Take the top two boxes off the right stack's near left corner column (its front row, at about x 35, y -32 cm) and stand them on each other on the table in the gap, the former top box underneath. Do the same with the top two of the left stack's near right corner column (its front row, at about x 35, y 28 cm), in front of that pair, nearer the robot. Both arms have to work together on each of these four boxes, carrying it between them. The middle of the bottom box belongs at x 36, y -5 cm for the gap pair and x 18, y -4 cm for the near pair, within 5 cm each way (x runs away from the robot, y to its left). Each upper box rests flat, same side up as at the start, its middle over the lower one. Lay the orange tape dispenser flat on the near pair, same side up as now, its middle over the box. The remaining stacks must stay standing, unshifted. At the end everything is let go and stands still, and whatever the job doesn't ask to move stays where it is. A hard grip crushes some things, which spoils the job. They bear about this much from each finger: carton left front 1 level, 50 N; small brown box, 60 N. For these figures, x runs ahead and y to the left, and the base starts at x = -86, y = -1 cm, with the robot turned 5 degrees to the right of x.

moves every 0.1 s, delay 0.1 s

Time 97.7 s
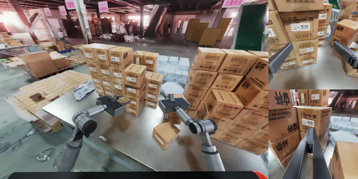C536 R554605385482513598598500518000e592636256 L486607372555533576581501441078e427631265 E500536

R478467534499494500500 L503465519502494499500
R477467534499494499500 L509465517502494499500
R477466534499494500500 L512465516502494499500
R478467533499493500500 L513466515502494499500
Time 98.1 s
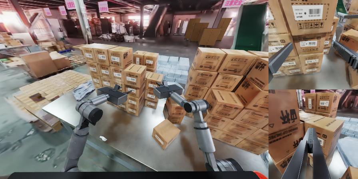C536 R543590402472516595596500528000e588624281 L487591382548530582586501450078e436622275 E500536

R479468532499494500500 L512467514501494499500
R484475525500496500500 L509474511501495499500e504483519
R488481518500497500500 L508480508501497499500e495488518
R494491508 L503490504
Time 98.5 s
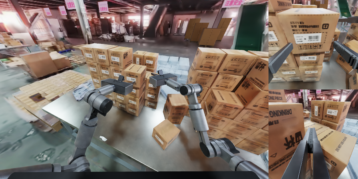C536 R535578414465517592593500535000e586613295 L493579387542528586590499456078e443614282 E500536

R498497501 L500496501
hold
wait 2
R498501505 L501501502
R496502511500499500500 L503502505500499500500
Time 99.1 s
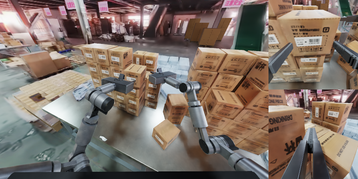C536 R534577416464517592593501536000e585610297 L493577388541528587590500457078e442613284 E500536

R495502512500498500500 L503501506
R495502512 L503501506500499500500e491499508
R495502512 L503501506e489499509
R495502511500499500500 L502500506501498500500
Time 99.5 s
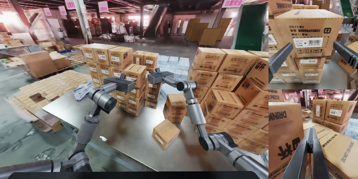C536 R532579421463518591593501538000e585608299 L494578390540528587591499459078e441612285 E500536

R497500506 L501500503
R497500506e490497500 L501500503
R496501508500499500500e488496501 L502501504e493497507
R496501507 L502500504e492497508
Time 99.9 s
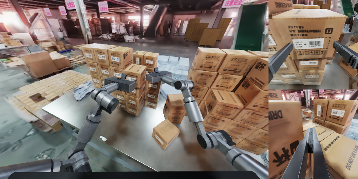C536 R529580424461518591592500539000e583606300 L495579392539527588592500460078e440612286 E500536

R496500506 L501500505
R495500505 L502500504
R495500504 L502500504500499500500
R496500504500499500500 L501500504
